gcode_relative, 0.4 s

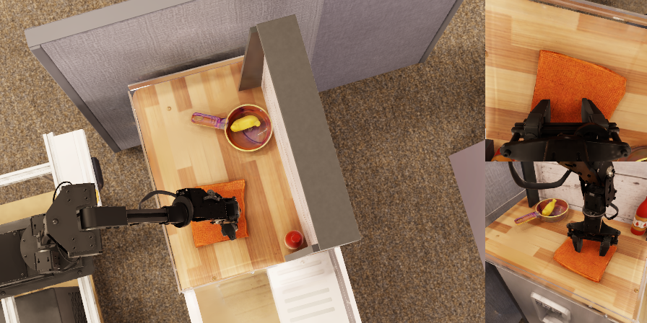R 306 -17 20, 5 1 -100, -22 97 0, 38. Camera 316 -136 1488, 3 14 -99, 97 -24 0

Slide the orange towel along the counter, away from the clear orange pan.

G91 G1 X2.9 Y-13.0 Z-0.8 A0.2 B0.2 C2.4 S37.0
